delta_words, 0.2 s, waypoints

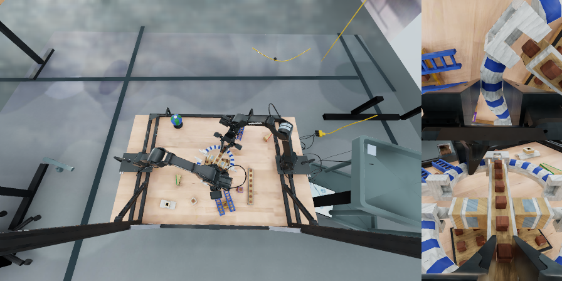R 72 935 351, -46 50 -74, -85 0 53, 13. L 28 959 161, 17 98 3, -14 -1 99, 27. Camera 1046, 0 91 41, 100 0 0

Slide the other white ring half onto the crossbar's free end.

R right 0 tipaway 0 close 13 L right 3 up 1 away 5 tipleft 1 close 27
